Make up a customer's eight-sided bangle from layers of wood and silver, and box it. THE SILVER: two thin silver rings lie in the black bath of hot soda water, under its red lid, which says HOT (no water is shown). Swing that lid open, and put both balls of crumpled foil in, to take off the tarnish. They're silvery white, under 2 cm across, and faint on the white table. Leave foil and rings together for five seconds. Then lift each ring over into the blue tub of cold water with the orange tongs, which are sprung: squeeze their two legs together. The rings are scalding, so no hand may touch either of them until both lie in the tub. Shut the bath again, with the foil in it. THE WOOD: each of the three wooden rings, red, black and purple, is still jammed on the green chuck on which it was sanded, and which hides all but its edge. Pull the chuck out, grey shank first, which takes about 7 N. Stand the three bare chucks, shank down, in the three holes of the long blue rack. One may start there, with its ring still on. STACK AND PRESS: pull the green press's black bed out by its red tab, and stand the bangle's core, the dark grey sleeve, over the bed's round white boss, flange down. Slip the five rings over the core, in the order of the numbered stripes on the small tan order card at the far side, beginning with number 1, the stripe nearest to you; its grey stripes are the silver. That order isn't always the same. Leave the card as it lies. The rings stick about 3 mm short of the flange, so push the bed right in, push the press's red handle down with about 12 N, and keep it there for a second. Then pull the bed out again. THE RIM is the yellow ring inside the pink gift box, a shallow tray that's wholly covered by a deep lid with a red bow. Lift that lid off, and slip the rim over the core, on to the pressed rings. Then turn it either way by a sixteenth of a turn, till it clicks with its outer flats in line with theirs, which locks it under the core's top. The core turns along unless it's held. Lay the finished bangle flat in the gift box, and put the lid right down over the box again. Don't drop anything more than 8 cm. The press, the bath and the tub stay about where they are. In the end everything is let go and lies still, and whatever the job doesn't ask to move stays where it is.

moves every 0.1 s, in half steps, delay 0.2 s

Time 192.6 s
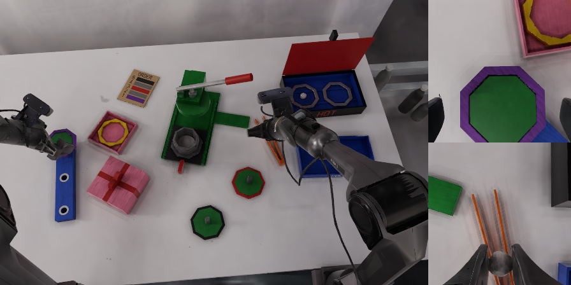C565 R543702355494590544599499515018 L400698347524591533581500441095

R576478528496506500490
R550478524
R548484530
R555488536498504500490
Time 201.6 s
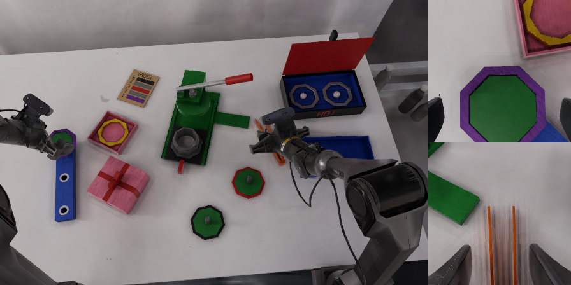C565 R539711358473569567593501536045 L400698347524591533581500441095

R497496520506500502500
R499498510
R499498508
R499498508
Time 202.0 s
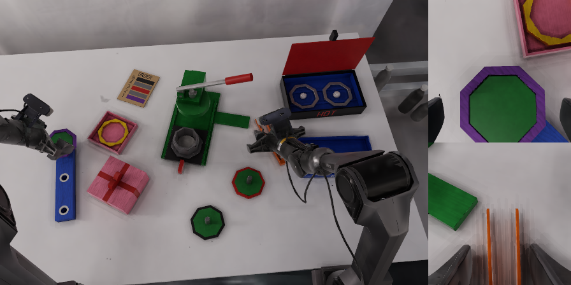C565 R538714361473568568593501536045 L400698347524591533581500441095

R500498506
R500498504500500500474
R500498504500500500474
R502498502500500500486
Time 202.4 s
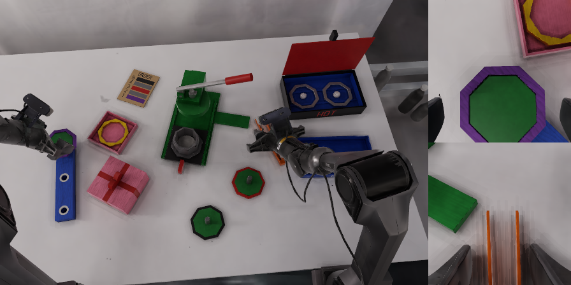C565 R537714361472567569593501536040 L400698347524591533581500441095

hold
hold
hold
hold
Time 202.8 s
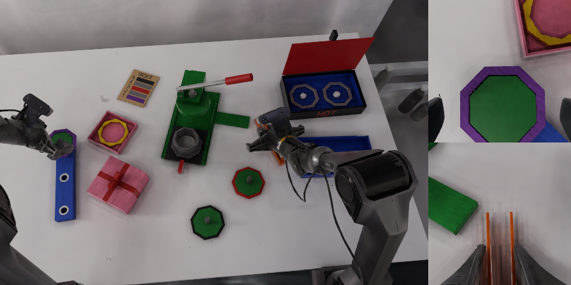C565 R537714362472567569593501537021 L400698347524591533581500441095

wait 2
R502470500
R500440498
R510420505498504496500
R517412513499506492500
R540432525491512483500
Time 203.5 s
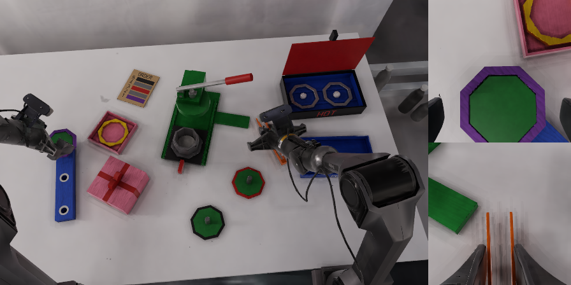C565 R538710361473569567593501536021 L400698347524591533581500441095

R560450531484518477500
R550470524486514479500
R556480524483518481500
R560484529479516480500
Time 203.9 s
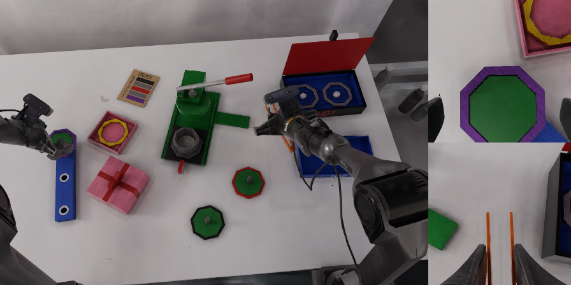C565 R544700365484575564595494530021 L400698347524591533581500441095

R570486533473518484500
R572494531467518487500
R572498529462516495500
R572500529460514499500
